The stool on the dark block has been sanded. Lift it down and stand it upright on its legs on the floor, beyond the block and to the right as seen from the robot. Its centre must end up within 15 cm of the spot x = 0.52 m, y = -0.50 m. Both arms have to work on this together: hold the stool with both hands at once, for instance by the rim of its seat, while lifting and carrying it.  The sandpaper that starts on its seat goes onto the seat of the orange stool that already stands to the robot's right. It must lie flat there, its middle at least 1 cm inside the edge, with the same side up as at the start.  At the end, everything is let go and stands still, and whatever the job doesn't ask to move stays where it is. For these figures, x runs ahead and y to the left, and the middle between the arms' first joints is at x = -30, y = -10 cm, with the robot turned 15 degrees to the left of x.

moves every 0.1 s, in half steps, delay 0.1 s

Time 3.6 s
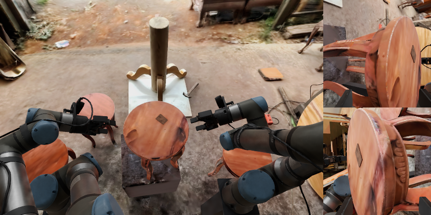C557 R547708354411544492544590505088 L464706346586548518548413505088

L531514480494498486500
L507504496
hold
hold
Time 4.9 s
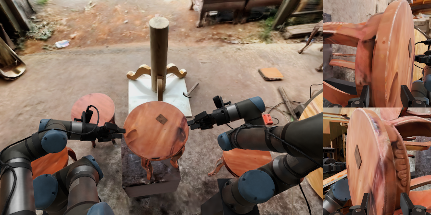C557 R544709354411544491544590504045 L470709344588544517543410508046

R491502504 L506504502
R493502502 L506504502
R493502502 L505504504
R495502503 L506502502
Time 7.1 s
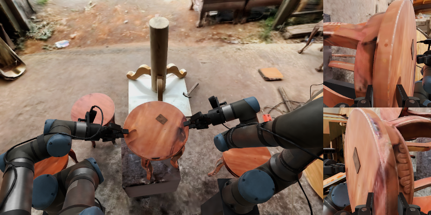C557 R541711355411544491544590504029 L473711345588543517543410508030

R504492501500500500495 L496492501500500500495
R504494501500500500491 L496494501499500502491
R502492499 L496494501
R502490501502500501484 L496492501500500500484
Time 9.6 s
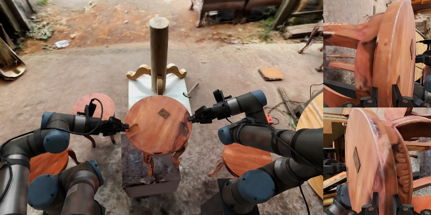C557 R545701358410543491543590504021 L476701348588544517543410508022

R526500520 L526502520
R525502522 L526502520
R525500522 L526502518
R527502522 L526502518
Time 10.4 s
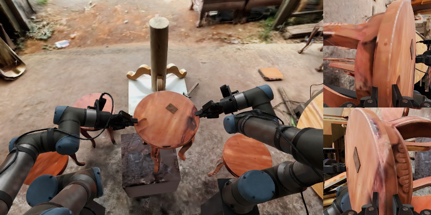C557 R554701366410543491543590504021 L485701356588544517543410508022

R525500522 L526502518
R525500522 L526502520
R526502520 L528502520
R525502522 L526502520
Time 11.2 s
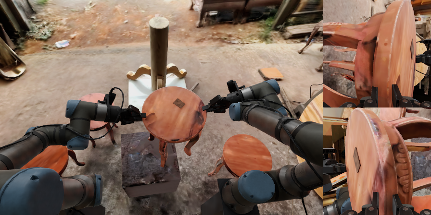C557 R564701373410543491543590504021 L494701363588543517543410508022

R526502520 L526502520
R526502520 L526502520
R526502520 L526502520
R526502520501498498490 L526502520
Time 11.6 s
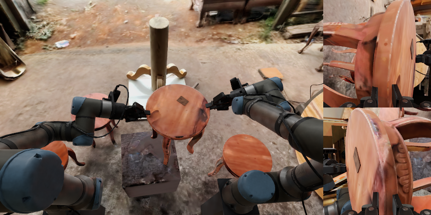C557 R568701377410543491543590504020 L499701367588543517543410508022

R526502520 L526502520
R526502520 L526502520
R526504520 L525502522
R525504522 L525502522
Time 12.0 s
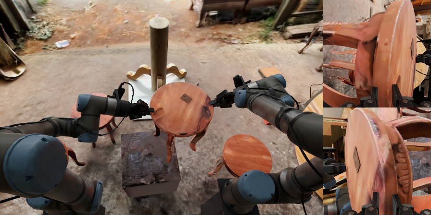C557 R573701381411544491544590505021 L503701370588543517543410508022

R526504520 L525502522
R526504520 L526502520
R526502520 L526500520
R526502520 L526500520
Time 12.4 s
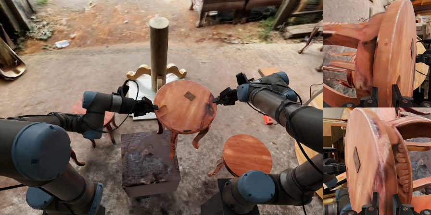C557 R578701384411544491544590505021 L508701374588543517543410508022

R526502520 L526500520
R526504520 L526502520
R526504520 L526502520
R526504520 L526502520
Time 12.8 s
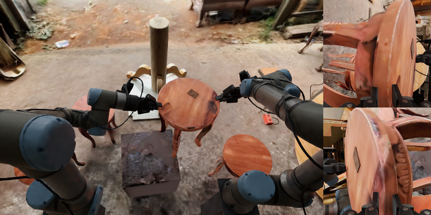C557 R582701388411544491544590505021 L512701378588544517543410508022

R526502520 L528502520
R526502520 L526502520
R526502520 L528502520
R526504520 L526502520
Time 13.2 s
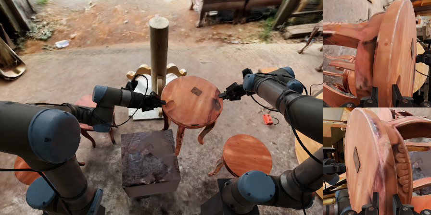C557 R587701392411544491544590505021 L517701382588543517543410508022

R526504520 L526502520
R524502519 L526500520
R526502520 L526500520
R526502520 L528502520
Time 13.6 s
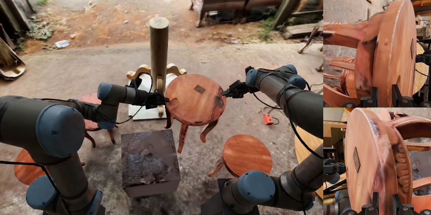C557 R591701396411544491544590505021 L522701385588544517543410508022

R526504520499500502490 L526502520
R526504520 L526502520
R526504520 L526502520502498501490
R526502520 L525502522
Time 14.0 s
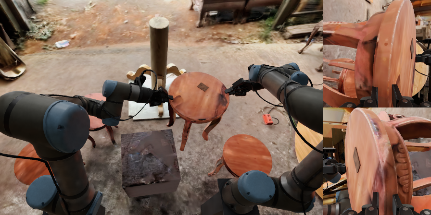C557 R596701399410543491543590505020 L526701389588543517543410508022

R526502518 L525502522
R524502519 L525502522
R526504520 L526504520
R526504520 L526502520
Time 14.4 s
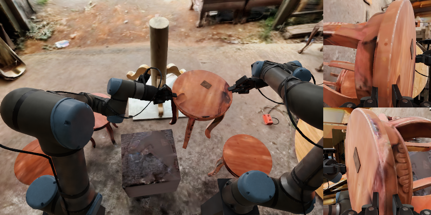C557 R601701403410543491543590505020 L531701393588543518543410508022

R526502518 L526502520
R526502520 L527502522
R526504520 L527502522
R526504520 L525502522
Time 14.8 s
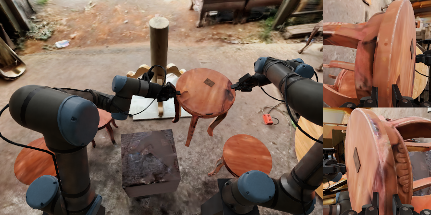C557 R605701407410543491543590505020 L536701397588543518543410508022

R524504517 L524502519
R524504517 L526504520
R526506518 L526506520
R526506520 L526506520
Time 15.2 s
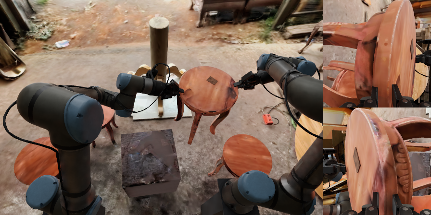C557 R610701411410543491543590505020 L540702400588543518543410508021

R524506519 L526506520
R524508519 L526506520
R524510517 L526508520
R524512517 L526510520
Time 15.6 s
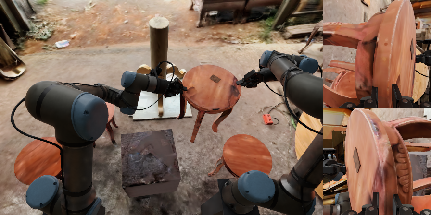C557 R614702414410543491543590505020 L545702404588543518543410508021

R524510517 L524510519
R524512517 L524512519
R522514517 L524512519
R524516517 L526514520
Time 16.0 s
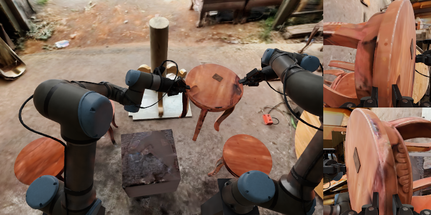C557 R619704418410543491543590505020 L549704407588543518543410508021

R522514517 L524514519
R522516517 L522516517
R522518517 L522518517
R522520517 L522518519
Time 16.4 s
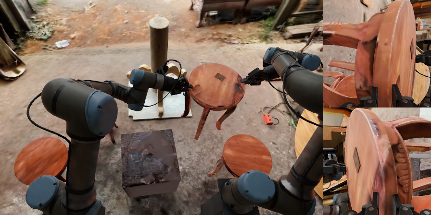C557 R623706421410543491543590505020 L553707410588543518543410508021

R522518517 L522518519
R521520514 L520520516
R521524514 L520522516
R519524514 L520524516
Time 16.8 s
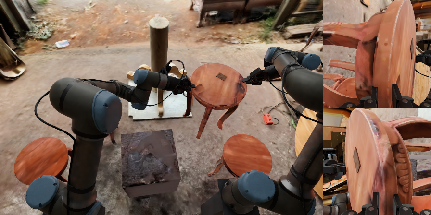C557 R627709424410543491543590505020 L557710413588543518543410508021

R519524514 L520522516
R519524514 L519522514
R517526513 L519524514
R517528513 L517526513
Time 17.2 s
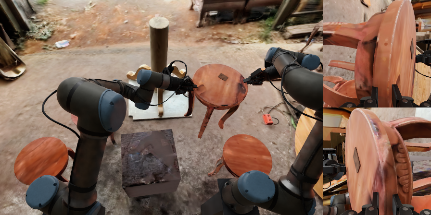C557 R630713427410543491543590505020 L561714416588544518543410508021

R518526511 L517526513
R516528511 L515526513
R516528509 L515528513
R514530508 L515530513
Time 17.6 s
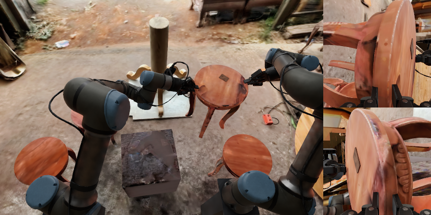C557 R633718429410543491543590505020 L564718418588544518543410508021

R514530510 L515528513
R514532508 L514530510
R512532508 L512530510
R513532506 L512532508
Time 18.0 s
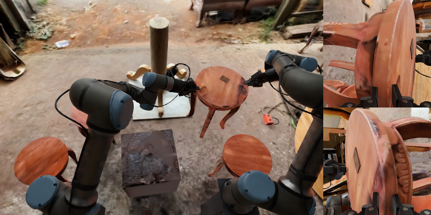C557 R636723431410543491543590505020 L566723420588544518543410508021

R512532508 L512530510
R512534508 L514532510
R512532508 L512532510
R513532506 L512532508
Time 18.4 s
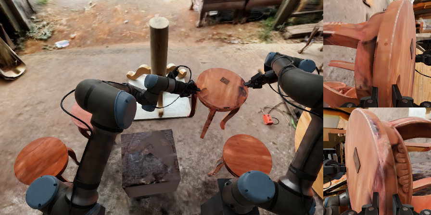C557 R638728433410543491543590505020 L568728422588544518543410508021

R511532505 L512530508
R513532506 L512530508
R512532508 L512532508
R511534505 L512532508
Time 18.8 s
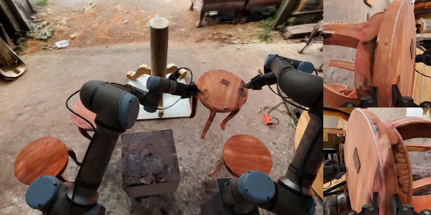C557 R640733434410543491543590505020 L570734423588544518543410508021

R513534506 L512532508
R513534506 L512532508
R513532506 L512532508
R511532505 L512532508
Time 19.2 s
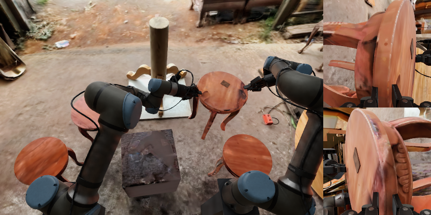C557 R642739436410543491543590505020 L573739425588544518543410508021

R511532505 L512530508
R511532505 L512530508
R512532503 L513530506
R512534503 L513532506
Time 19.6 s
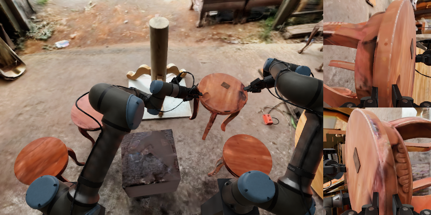C557 R645744437410543491543590505020 L575744426588544518543410508021

R511534505 L512532508
R513534506500498500490 L512532508
R513534506 L512532508
R512534503 L513532506
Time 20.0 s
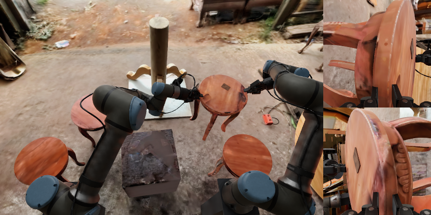C557 R647749439410543491543590506020 L577750427588544518543410508021

R512532503 L512532508
R512532503 L512530508
R512532503 L512530508
R512534503 L512532508
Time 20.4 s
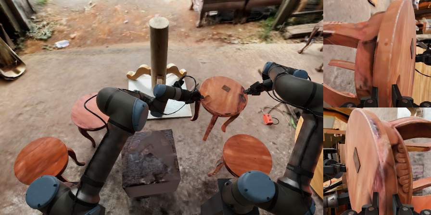C557 R649755440410543491543590506020 L580755429588544518543410508021

R512534503 L512532508
R511534505 L512532508
R512534503 L512532508
R512534503 L512532508
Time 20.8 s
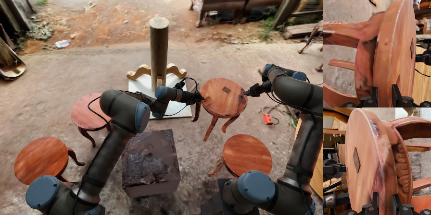C557 R651760441410543491543590506020 L582760430588544518543410508021

R512534503 L512530508
R512532503 L510530507
R512532503 L512530508
R512534503 L513532506
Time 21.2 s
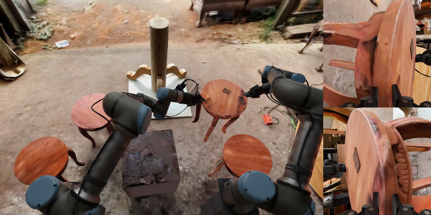C557 R654765442410543491543590506020 L584766431588543518543410508021

R512534503 L512532508
R512534503 L512532508
R512534503 L512532508
R512534503 L512532508
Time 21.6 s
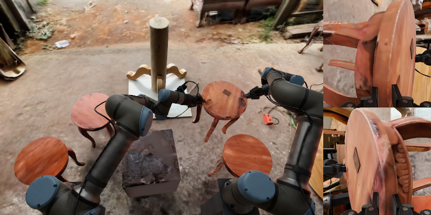C557 R656771444410543491543590506020 L586771433588543518543410508021

R510534503 L510532507
R512534503 L513532506
R510534503 L511532505
R512534503 L513532506
